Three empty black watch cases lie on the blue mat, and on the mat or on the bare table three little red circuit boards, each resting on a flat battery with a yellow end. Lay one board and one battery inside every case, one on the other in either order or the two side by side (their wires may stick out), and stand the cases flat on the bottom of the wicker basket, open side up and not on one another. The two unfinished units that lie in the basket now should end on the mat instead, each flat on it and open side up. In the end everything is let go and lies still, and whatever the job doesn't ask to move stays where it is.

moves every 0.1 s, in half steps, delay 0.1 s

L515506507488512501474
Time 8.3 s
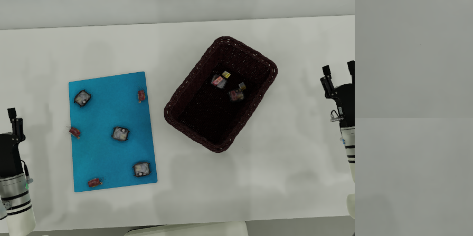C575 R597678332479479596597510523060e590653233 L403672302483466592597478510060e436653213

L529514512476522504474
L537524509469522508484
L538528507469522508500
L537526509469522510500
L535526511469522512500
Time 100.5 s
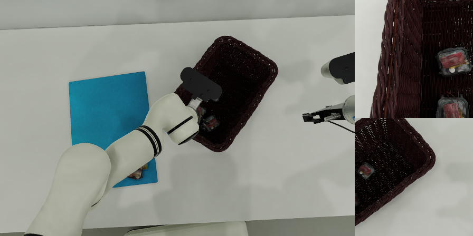C575 R582682303492597524595500531051e625584250 L514724313514594530582506444000e467621259

hold
L500496500
L500492500
L494494498496500502500
L484496497494500503500
L488498495
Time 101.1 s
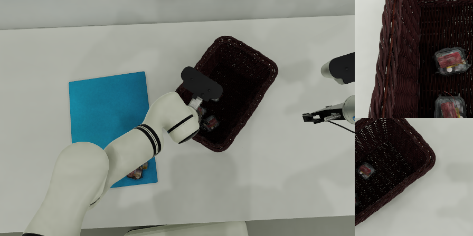C575 R582682303492597524595500531051e625584250 L514723312514595527582505443000e467621260

L491500491494500502500
L487502491492500503500
L485502489490498503500
L495500492494498502500
L494504496498498502500
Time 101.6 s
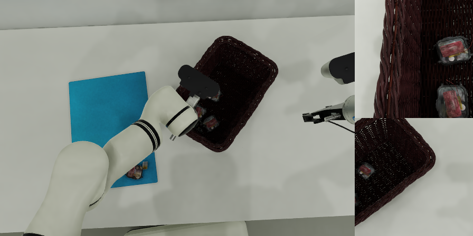C575 R582682303492597524595500531051e625584250 L512723310512597522582502443000e468620259

L495508494496500504500
L494510496
L500510496
L502506498
hold
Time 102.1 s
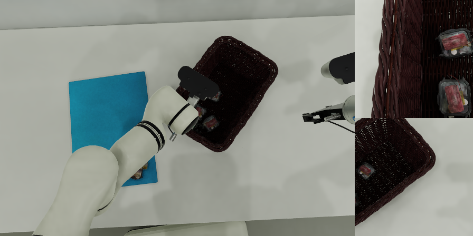C575 R582682303492597524595500531051e625584250 L511726309510598519582502443000e471621258

hold
hold
hold
L500490500
L500482500
L492462503
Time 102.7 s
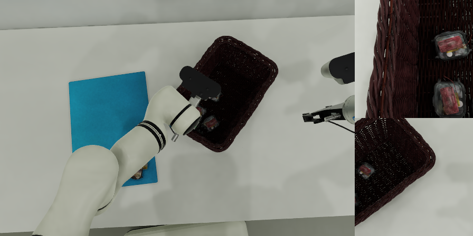C575 R582682303492597524595500531051e625584250 L513724309512597519582502443000e469619259

L488448505
L487426507502500502540
L487412507502500502540
L488408505502502502536
L484414499502500502516
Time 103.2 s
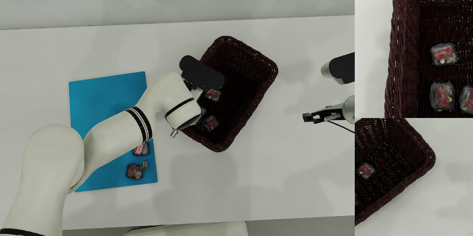C575 R582682303492597524595500531051e625584250 L512705308511598519582502443040e460609265

L481428488502500500505
L477440486
L482466495
L490490501
L496500500
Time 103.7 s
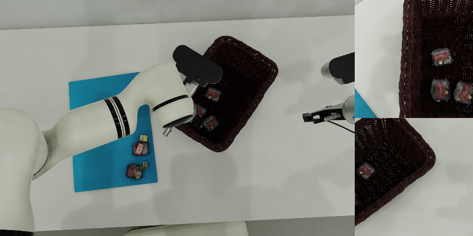C575 R582682303492597524595500531051e625584250 L509693305511597520582502443044e453601268

hold
L496502500
L496502500
hold
hold
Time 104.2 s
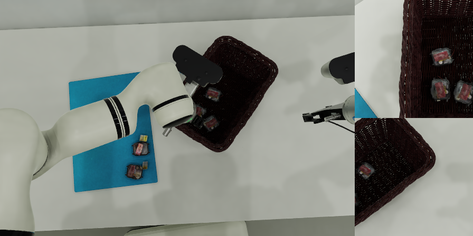C575 R582682303492597524595500531051e625584250 L509693305511597520582502443044e453601268

hold
hold
hold
hold
hold
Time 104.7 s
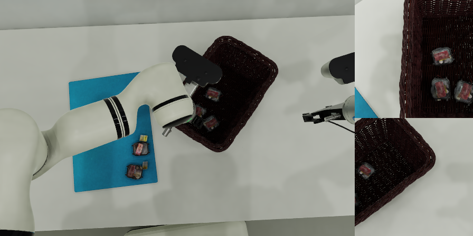C575 R582682303492597524595500531051e625584250 L509693305511597520582502443044e452601268

hold
hold
hold
hold
hold
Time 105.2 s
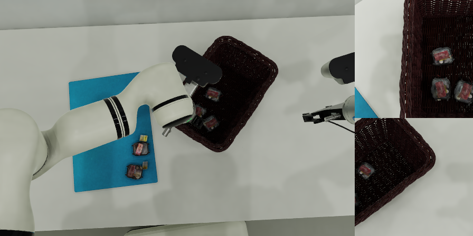C575 R582682303492597524595500531051e625584250 L509693305511597520582502443044e452601268

done
